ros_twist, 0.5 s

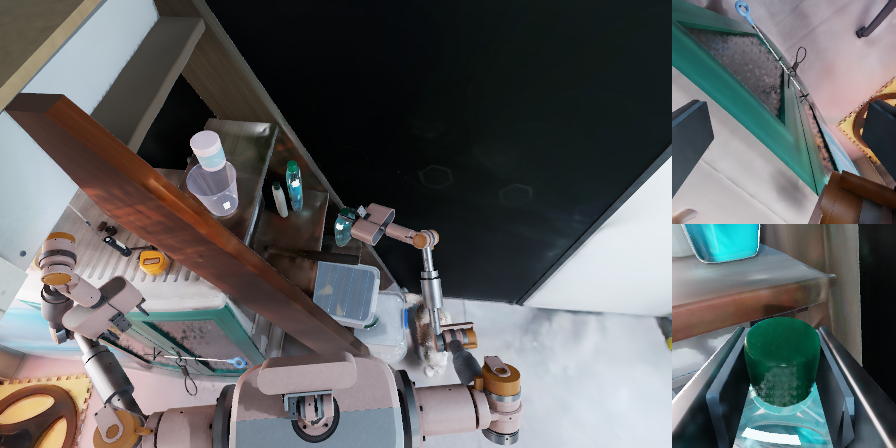R 649 -113 440, 61 75 -26, 78 -63 0, 29. L 266 481 561, 0 0 -100, -69 72 0, 78. Camera -82 -46 1490, 55 -3 -84, -8 -100 -2

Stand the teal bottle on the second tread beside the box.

right_twist: {linear: {x: 0.001, y: -0.001, z: -0.104}, angular: {x: 0.00, y: 0.00, z: 0.00}}
right_gripper: {position: 0.000}
left_twist: {linear: {x: 0.000, y: 0.000, z: 0.000}, angular: {x: 0.00, y: 0.00, z: 0.00}}
left_gripper: {position: 0.078}
